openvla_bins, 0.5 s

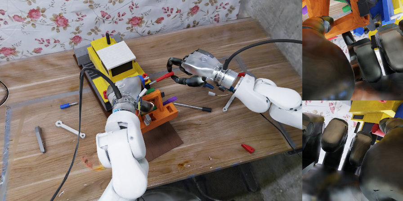R 67 -89 864, -82 25 51, 38 91 18, 11, tips 54 -144 238, 54 -165 238, 48 -134 149, 70 -130 139, 78 -143 115. L -13 -8 770, 36 18 92, -57 -73 37, 18, tips -23 143 236, -24 169 236, -7 147 143, 14 148 139, 24 161 123. Camera 893, 0 -56 -83

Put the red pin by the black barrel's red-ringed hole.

124 146 126 135 117 118 0 128 128 128 128 128 128 128 128 128 128 128 128 128 128 128 128 128 128 128 128 128 0 128 128 128 128 128 128 128 128 128 128 128 128 128 128 128
